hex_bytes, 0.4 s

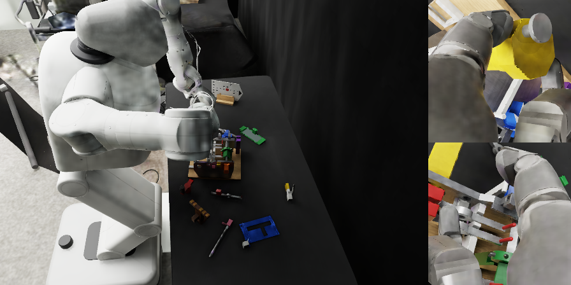R -40 876 883, -13 43 90, 21 -87 45, 47, tips -51 -67 200, -48 -125 200, -24 -78 97, -5 -82 91, 16 -87 80. L -45 980 1043, -9 92 -39, 100 8 -4, 35, tips -47 73 197, -46 119 198, -25 77 99, -5 79 94, 14 83 85. Camera 1058, 0 73 69, 100 0 0

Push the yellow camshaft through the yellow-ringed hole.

8008008008008008007768008008008008008008008008008008008008008008007BE80181F800800800FFF800800800800800800800800800800800800800800800
